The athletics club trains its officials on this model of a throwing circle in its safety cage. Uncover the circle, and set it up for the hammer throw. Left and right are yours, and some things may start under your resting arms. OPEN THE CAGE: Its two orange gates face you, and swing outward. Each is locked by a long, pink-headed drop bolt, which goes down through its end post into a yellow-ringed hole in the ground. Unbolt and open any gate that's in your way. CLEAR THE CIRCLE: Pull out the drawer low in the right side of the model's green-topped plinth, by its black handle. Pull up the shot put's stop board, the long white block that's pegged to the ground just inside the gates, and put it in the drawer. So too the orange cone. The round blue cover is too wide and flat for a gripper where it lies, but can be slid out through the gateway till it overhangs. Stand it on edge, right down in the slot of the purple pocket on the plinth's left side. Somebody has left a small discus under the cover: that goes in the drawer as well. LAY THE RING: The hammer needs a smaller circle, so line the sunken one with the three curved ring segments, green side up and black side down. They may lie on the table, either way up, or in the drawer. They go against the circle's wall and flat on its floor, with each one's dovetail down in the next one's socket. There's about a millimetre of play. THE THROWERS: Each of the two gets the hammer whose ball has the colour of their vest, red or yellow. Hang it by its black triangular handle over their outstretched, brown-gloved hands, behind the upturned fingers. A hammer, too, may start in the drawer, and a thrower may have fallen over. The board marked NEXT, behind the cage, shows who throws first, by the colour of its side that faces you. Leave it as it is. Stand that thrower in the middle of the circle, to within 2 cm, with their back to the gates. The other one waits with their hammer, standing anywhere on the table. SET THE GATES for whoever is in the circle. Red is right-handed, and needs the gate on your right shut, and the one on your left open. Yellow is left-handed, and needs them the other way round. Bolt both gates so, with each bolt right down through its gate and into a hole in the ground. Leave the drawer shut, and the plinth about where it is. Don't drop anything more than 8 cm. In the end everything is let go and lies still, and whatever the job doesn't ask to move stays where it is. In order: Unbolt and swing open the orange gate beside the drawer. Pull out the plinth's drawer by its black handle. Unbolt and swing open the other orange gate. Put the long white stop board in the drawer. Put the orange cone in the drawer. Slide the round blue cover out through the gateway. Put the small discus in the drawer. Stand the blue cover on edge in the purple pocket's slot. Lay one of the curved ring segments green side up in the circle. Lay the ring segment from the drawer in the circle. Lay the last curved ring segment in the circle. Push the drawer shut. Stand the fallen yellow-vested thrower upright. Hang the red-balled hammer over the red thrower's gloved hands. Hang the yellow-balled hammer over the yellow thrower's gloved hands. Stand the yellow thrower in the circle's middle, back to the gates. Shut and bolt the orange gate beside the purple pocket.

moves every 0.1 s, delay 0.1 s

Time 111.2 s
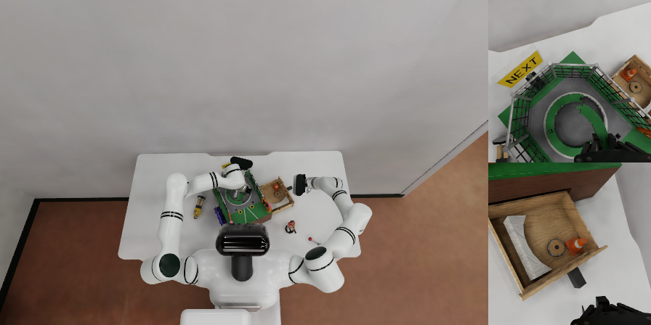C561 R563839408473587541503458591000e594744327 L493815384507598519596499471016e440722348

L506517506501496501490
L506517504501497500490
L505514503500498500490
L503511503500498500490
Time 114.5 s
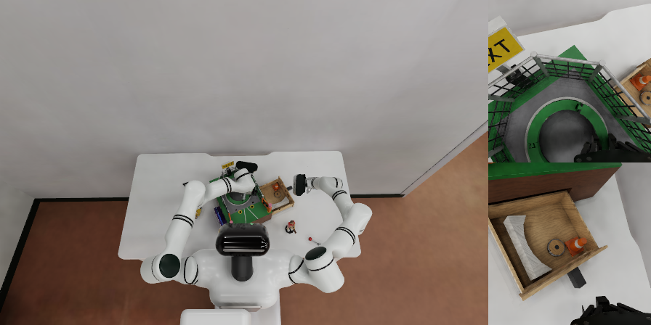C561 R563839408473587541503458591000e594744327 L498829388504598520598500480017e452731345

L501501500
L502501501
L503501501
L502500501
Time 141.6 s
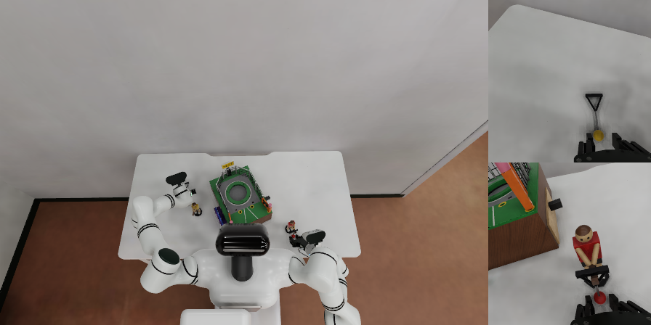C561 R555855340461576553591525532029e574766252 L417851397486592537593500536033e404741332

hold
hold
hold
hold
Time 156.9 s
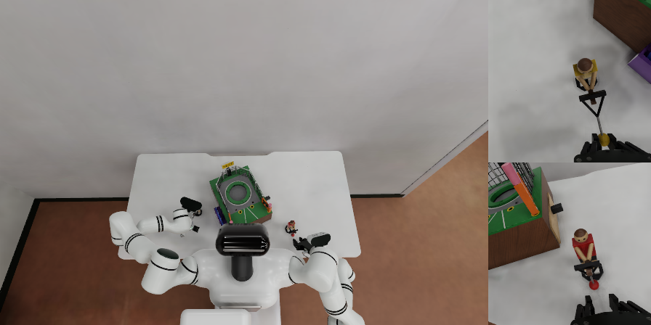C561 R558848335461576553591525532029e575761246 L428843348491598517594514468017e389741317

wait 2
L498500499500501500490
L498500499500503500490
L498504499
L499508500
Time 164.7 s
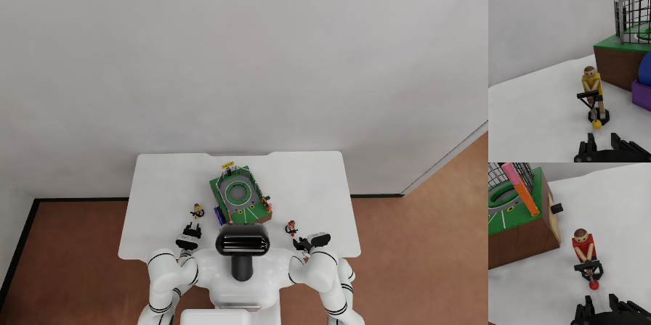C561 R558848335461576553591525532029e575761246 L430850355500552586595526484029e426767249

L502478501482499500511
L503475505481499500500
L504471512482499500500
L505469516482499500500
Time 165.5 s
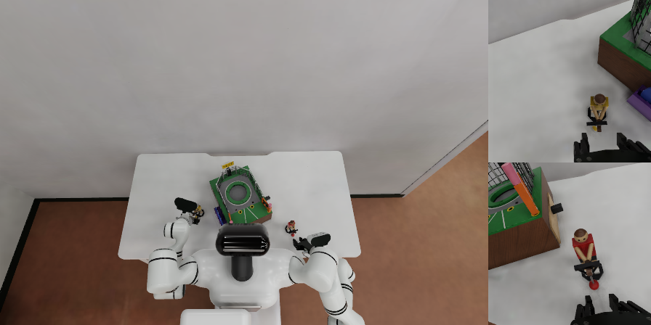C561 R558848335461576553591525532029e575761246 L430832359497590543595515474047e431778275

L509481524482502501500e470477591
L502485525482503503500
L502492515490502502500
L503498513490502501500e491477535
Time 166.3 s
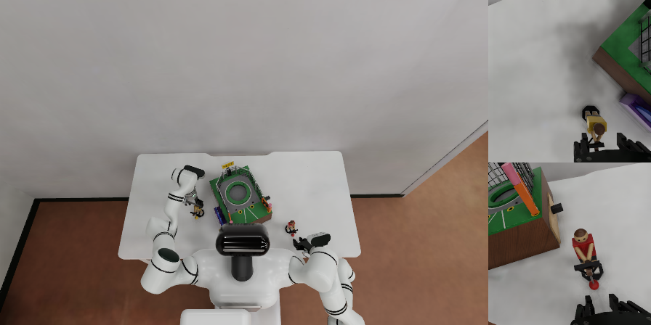C561 R558848335461576553591525532029e575761246 L433826371496600501594504467047e420762325

L502506505494500500500
L502506504494500500500
L502505505495501500500
L502505504495501500500e504485513
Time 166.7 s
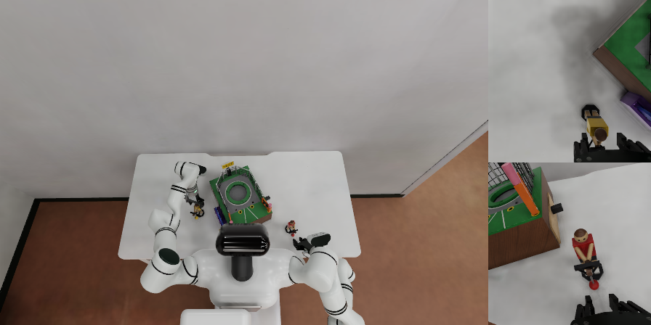C561 R558848335461576553591525532029e575761246 L434828373495600492594502466047e423757331

L501504504496500500500
L500501503
hold
hold
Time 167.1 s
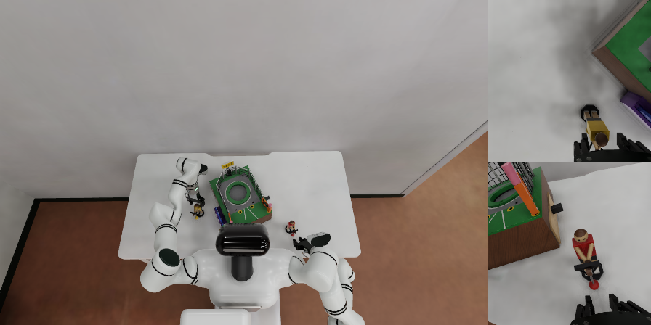C561 R558848335461576553591525532029e575761246 L434830374495599486594500465047e425752335

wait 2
L500509499500499500500
L499518498
L499522495500498500500
L500521496
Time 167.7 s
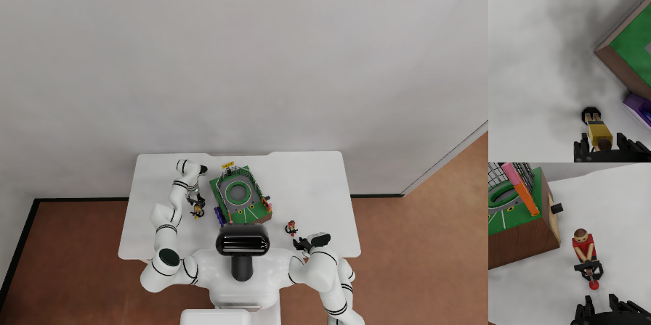C561 R558848335461576553591525532029e575761246 L434834374496599487594500467047e425753334

L501513497
L501505498500499500472
L500502499500500500472
L500501499500500500483
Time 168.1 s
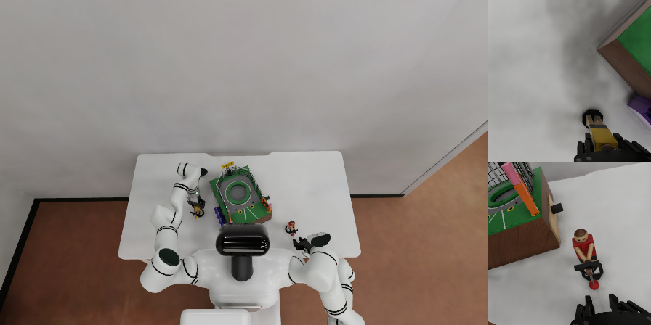C561 R558848335461576553591525532029e575761246 L434838373496599487595500468034e425755333

L501501499500500500489
L501501499500500500489
L501501499499500500489
L500486499
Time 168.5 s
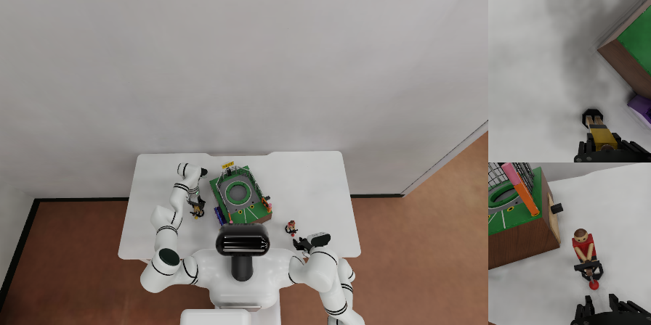C561 R558848335461576553591525532029e575761246 L434838373496599487595500468031e425755333

L500471499
L499477503
L499492503
hold
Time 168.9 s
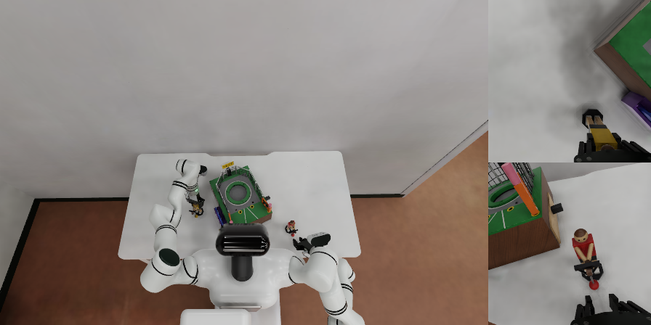C561 R558848335461576553591525532029e575761246 L434831373496599486595500468031e424754334

hold
hold
hold
hold
hold
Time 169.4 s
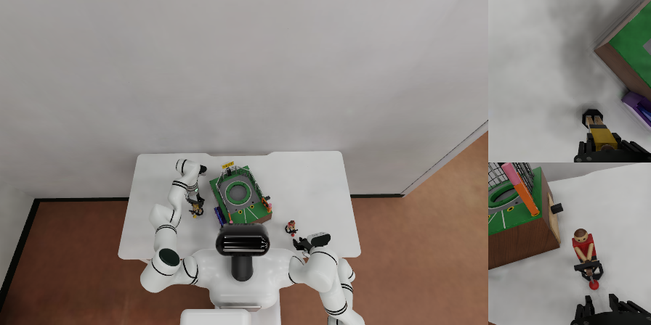C561 R558848335461576553591525532029e575761246 L434831373496599486595500468031e424753334

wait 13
L505483501500508500490
L511466501501516500490
L514461504501519500490
L512463503500519501490
L512464504501519501490
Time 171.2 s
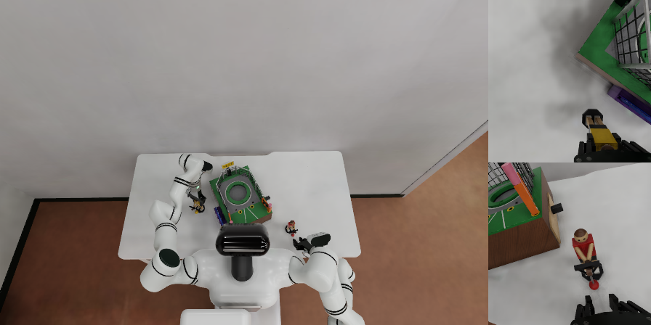C561 R558848335461576553591525532029e575761246 L438818373493599488585500448031e425749337

L513465504501519500490e498475513
L514467504500518500490e497471514
L512468506500518500490
L513471506500519500490
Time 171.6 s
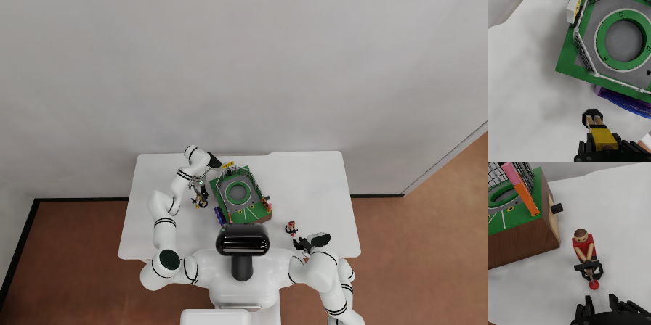C561 R558848335461576553591525532029e575761246 L444804375490599490568500426031e425740342

L513473505500518501490
L514475505501518501490
L515477505501519500490e503472508
L515480505500519500490e502470507
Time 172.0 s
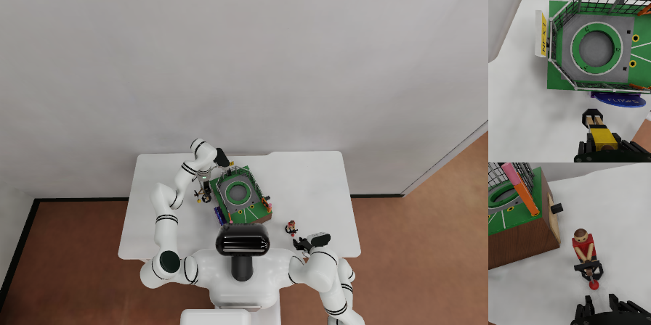C561 R558848335461576553591525532029e575761246 L450794377487599494545500410031e430732346

L513480507500518500490
L514483506501517500490
L515485506501518500490
L515488505500519500490e509480502
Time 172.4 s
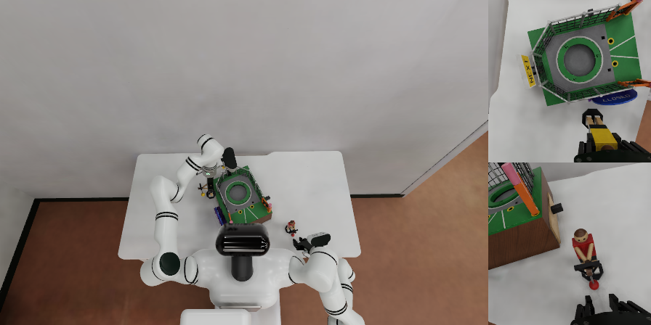C561 R558848335461576553591525532029e575761246 L456786379486599498518500402031e432722348

L516490506500518500490e508479502
L515492507501517500490
L515495507501517500490
L516499505500518500490
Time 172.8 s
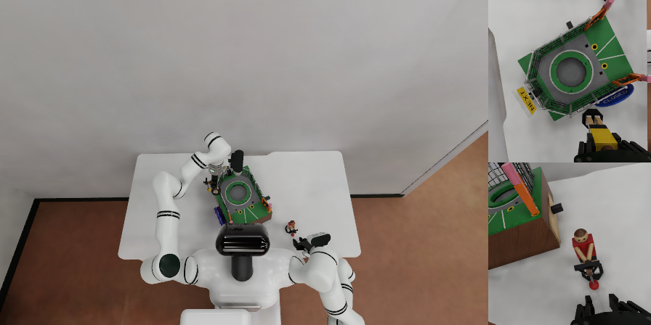C561 R558848335461576553591525532029e575761246 L462782381486599502490500400031e436716348

L517501505500518500490
L517504505500518500490e510492500
L516506505500518500490e509493500
L515508506500518500490
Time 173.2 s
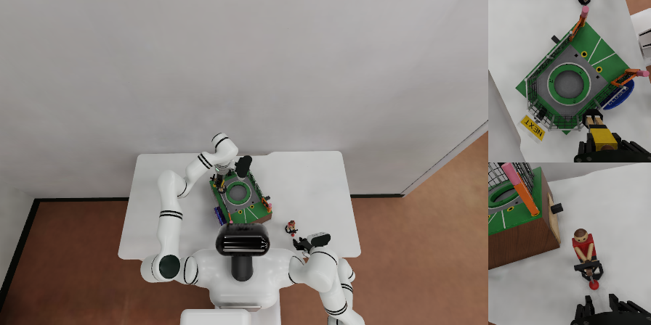C561 R558848335461576553591525532029e575761246 L469783383487599505463500407031e440714348

L515511505500518500490
L516515504500518500490
L516517505500518500490
L515521505500518500490
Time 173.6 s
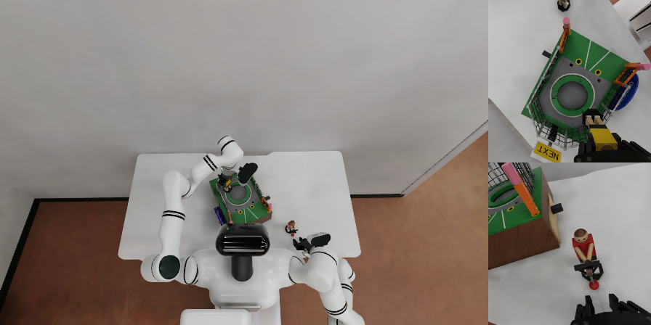C561 R558848335461576553591525532029e575761246 L475786385489599508442500419031e443715348

L515523505500518500490
L514528504500518501490
L515530504500518500490
L513529502500515500490
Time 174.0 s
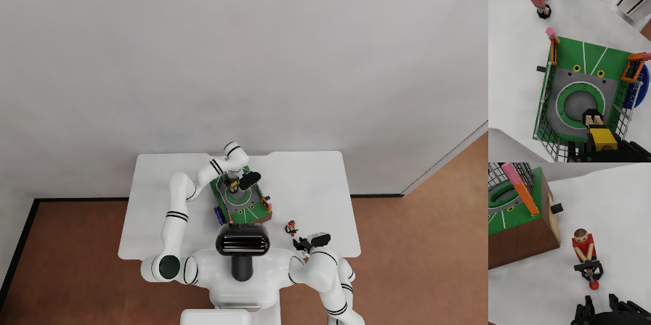C561 R558848335461576553591525532029e575761246 L482797388492599511419500441031e447719348

L508525502500510500490
L506521501500509500490
L505517501500507500490
L503514500500503500490
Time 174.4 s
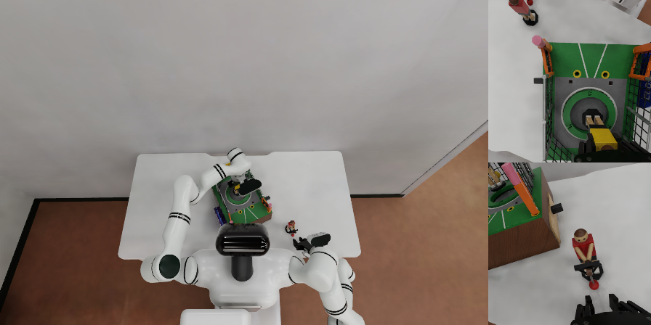C561 R558848335461576553591525532029e575761246 L485806389494599513411500455031e449724347

L501512500
L499511500
L500510500
L500509500
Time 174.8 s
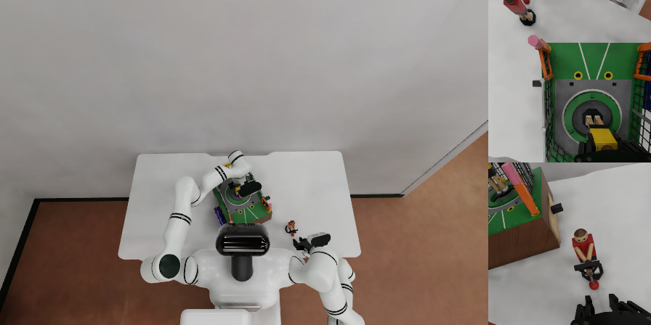C561 R558848335461576553591525532029e575761246 L486810389494599513410501456031e449726346

L500509499
L499509499
L499506500500501501517
L500503500500501500517
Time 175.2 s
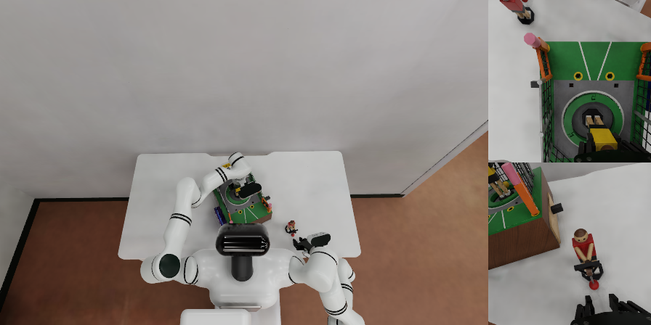C561 R558848335461576553591525532029e575761246 L486813389494599513410500456033e449728346

L501501500500501500512
hold
hold
hold
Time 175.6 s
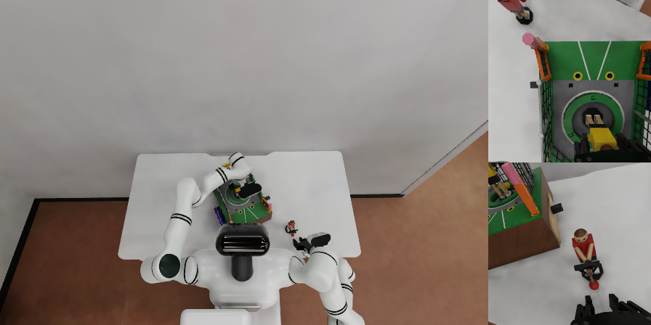C561 R558848335461576553591525532029e575761246 L486813389494599513410500457047e450728346

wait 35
L501482498
L502465496
L502466497499492498500
L499478496498485496500
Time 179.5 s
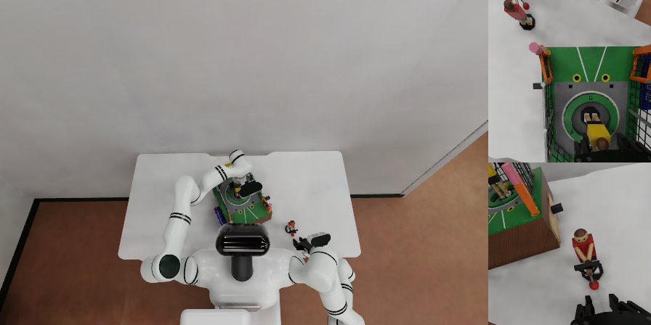C561 R558848335461576553591525532029e575761246 L487805387494599512411500455047e449725347

L498487493498483496486
L498491490498482495486
L498494486498482495492
L496496484498483495500
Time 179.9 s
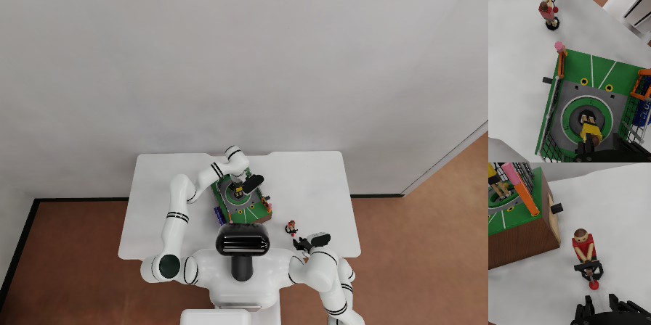C561 R558848335461576553591525532029e575761246 L487800384498600508426504433034e445723347

L496497481498483495500
L496498479498483495500
L496499477498483495500
L495501476497483495500
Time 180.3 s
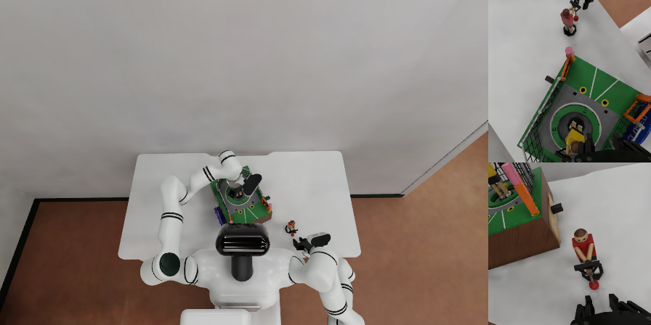C561 R558848335461576553591525532029e575761246 L486799375504600506447507415034e437726347

L495502476497483495500e476508497
L495502476498483495500e475508495
L494503476499483495500
L494504476498483494500
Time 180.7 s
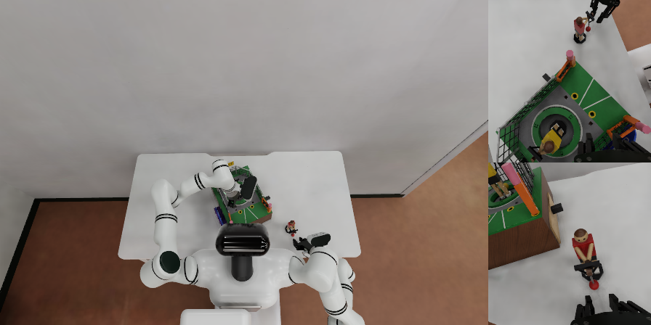C561 R558848335461576553591525532029e575761246 L485800366509599504469507405034e429730346

L494505477498483495500
L494505478499482495500
L495506479499483495500
L494506482499485495500
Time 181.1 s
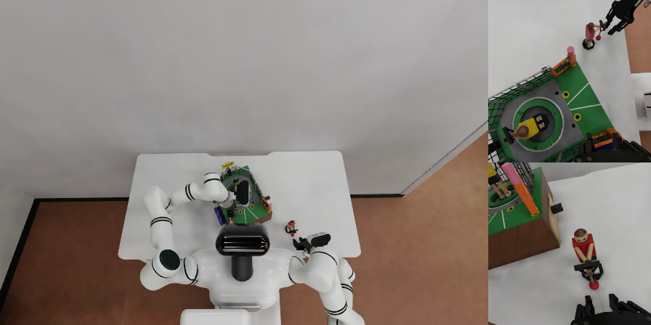C561 R558848335461576553591525532029e575761246 L483802355517598506500506400034e420738342

L496504488499491497500
L497504491499492497500
L498504492499489497500
L498504491499490497500
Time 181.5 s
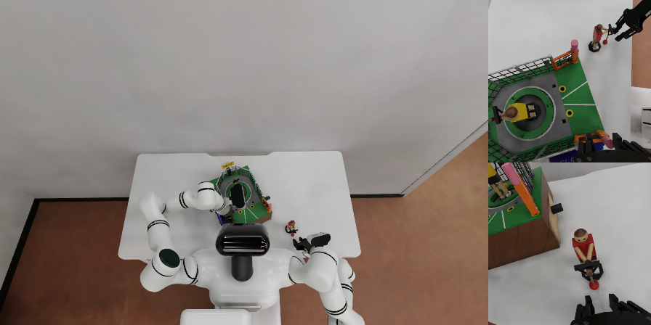C561 R558848335461576553591525532029e575761246 L482804350521597507518504402034e416742338

L498503493499494498500
L497503494499493498500
L497504495500491498500
L497504495500491497500
